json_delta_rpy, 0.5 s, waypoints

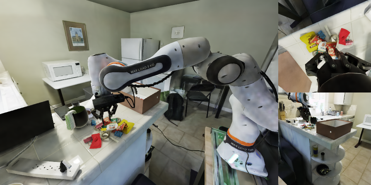R 654 349 78, 0 0 -100, 49 87 0, 33. Camera 262 676 471, 45 -79 -42, -86 -51 2

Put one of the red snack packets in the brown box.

{"arm": {"position": {"x": 8.7, "y": -58.4, "z": 84.1}, "rotation": {"roll": 0.1, "pitch": 0.1, "yaw": 7.6}, "grip": 0.00}}
